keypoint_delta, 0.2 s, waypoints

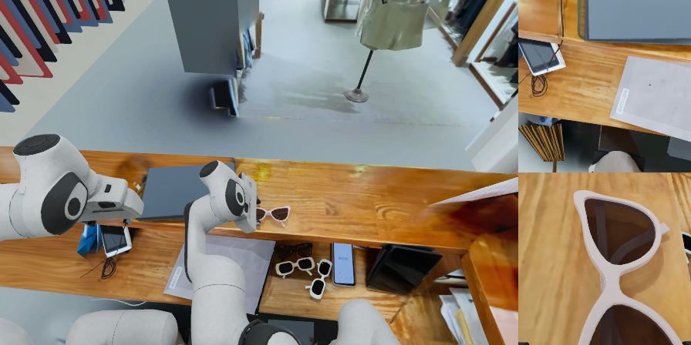R -5 827 482, 50 87 0, 0 0 -100, 78. L -386 606 324, 0 100 0, 100 0 7, 78. Camera 1091, 0 78 63, 100 0 0

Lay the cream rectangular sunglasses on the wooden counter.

R498496499500501496500501505 L500500500500500500500500500
